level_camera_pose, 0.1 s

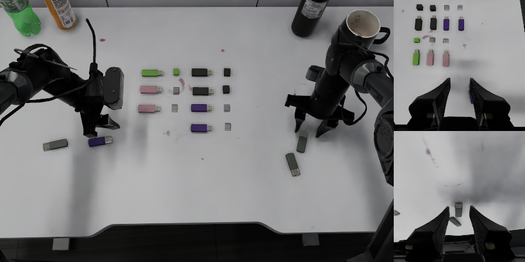R 272 822 334, -8 96 -26, 96 0 -30, 42. L -166 787 346, 43 91 0, 0 0 -100, 41. Camera 852, 2 93 37, 100 -2 0
R568705334492596474596500470042 L458697337543591500500500400041

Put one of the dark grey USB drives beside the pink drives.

R568708335492597476596501471042 L458697337542591500500500400042
